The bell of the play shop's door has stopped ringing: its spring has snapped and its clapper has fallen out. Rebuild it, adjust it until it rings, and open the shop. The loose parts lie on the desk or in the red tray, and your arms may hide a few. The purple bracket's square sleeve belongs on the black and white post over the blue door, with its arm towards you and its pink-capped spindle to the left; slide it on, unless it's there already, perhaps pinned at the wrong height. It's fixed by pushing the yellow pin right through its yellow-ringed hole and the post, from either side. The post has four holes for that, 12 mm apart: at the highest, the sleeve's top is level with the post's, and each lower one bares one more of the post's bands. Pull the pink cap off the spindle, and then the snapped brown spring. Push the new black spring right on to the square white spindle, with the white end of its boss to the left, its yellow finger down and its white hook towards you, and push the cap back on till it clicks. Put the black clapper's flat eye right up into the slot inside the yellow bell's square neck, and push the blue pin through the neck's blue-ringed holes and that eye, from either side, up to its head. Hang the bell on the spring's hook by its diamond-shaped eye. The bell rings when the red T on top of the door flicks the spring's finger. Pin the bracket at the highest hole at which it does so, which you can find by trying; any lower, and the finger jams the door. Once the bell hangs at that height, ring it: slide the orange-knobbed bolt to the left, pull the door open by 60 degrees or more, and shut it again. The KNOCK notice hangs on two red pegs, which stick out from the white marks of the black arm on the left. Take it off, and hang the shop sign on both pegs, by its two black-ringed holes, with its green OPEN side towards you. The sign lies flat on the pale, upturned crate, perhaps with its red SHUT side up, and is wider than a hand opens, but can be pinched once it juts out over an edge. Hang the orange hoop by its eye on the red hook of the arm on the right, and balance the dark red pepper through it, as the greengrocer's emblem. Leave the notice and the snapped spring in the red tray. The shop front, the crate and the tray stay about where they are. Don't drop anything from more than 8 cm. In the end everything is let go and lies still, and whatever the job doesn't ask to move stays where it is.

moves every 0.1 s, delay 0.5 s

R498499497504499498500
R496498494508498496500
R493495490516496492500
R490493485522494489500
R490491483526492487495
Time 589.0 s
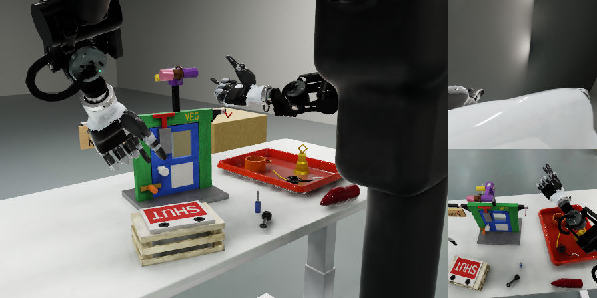C515 R496522557441425529452562562093e598524496 L467553438578562508460540583091e470474360

R489491482528491487495e505480521
R489490482529491487492
R489491481530490487495
R490490481530490489492
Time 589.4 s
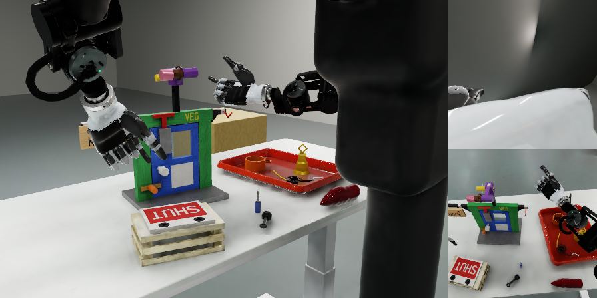C515 R493521553434427514454555570093e599522498 L467553438578562508460540583091e470474360

R490490481529490490494
R491492481529490490492
R492492481530490490495
R492491480530489491493
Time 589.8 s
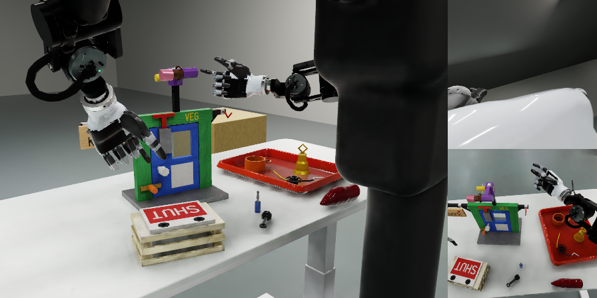C515 R489519545421443477452533581085e600515505 L467553438578562508460540583091e470474360

R493491480530489491495
R493492480529489491492
R493492481529488492494
R493492480530488492492
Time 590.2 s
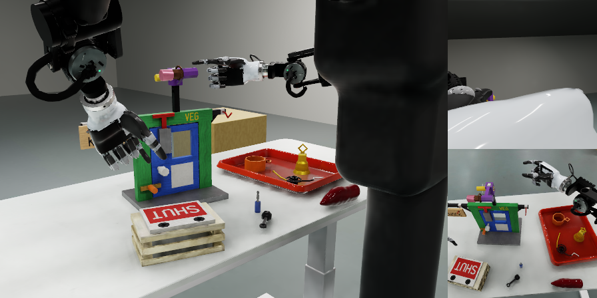C515 R485516537420473446443506582074e599506511 L467553438578562508460540583091e470474360

R494492481530488492495
R494492481530487493493
R494492480529487493495
R494493479529487493492
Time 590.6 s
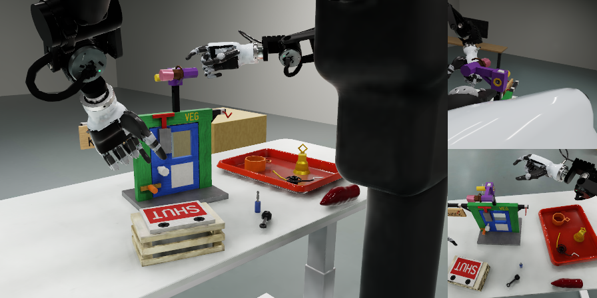C515 R482514528429510430429482568063e597496514 L467553438578562508460540583091e470474360

R494493478529487493494
R495494477529486494492
R495494477530486494495
R495496477530486494493
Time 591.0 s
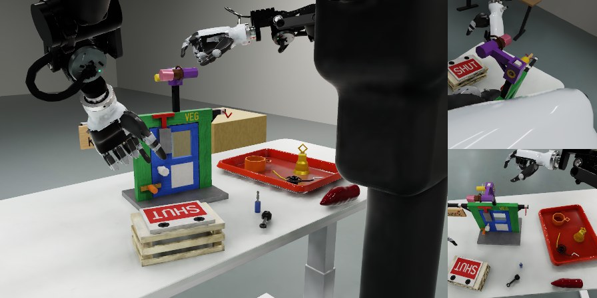C515 R479512521446549432416467543053e593485515 L467553438578562508460540583091e470474360

R495496477529486494495
R496498477529485493494
R496499477529485493500
R496500477529486493500
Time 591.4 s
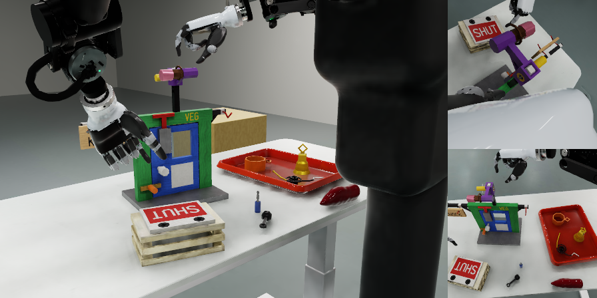C515 R477510513463579451407464511041e587473513 L467553438578562508460540583091e470474360

R496501477529486494500
R496501479525486495500
R497502482521488495500
R498502488515492497500
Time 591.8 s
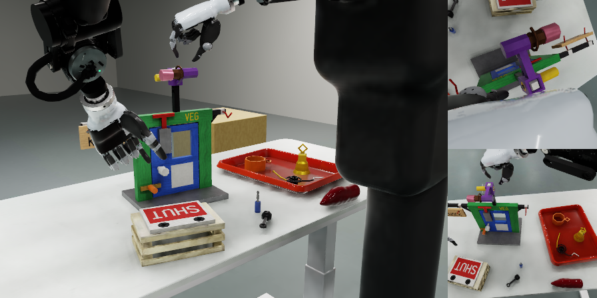C515 R476509504479596483405475479032e581463508 L467553438578562508460540583091e470474360

R499501490511494498500
R499500496506497499500
R499500497
hold
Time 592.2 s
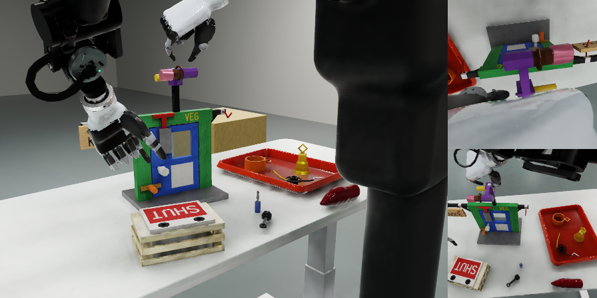C515 R474510496487598518410496456031e575455500 L467553438578562508460540583091e470474360

hold
hold
R500505502
R499511504
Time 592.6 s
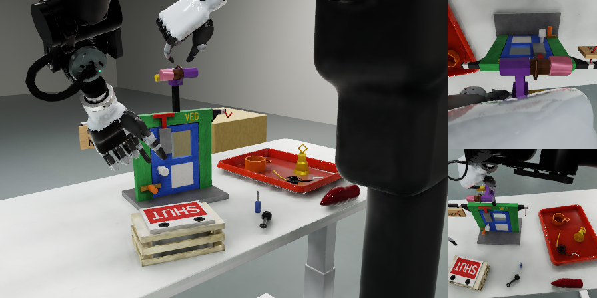C515 R474510493487595529414504450031e573453496 L467553438578562508460540583091e470474360

R499510502
R499509501
R499509502
R499510503
R499508502
R499507502
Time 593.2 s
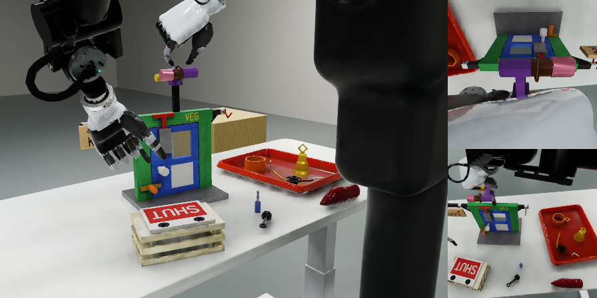C515 R474512494487595530414504450031e573454496 L467553438578562508460540583091e470474360

R499508502
R499505501e500508504
R500503500e501506504
R501502499
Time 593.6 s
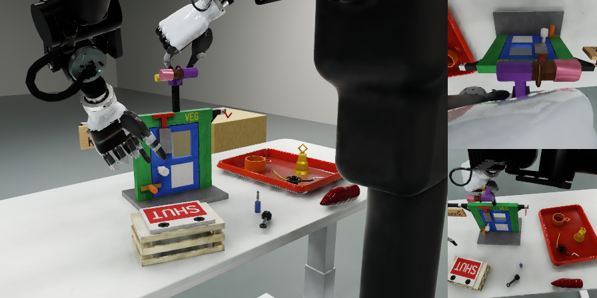C515 R473515495487595530414504450031e572456496 L467553438578562508460540583091e470474360

hold
hold
R500502500499500503500
R500503500499499505500
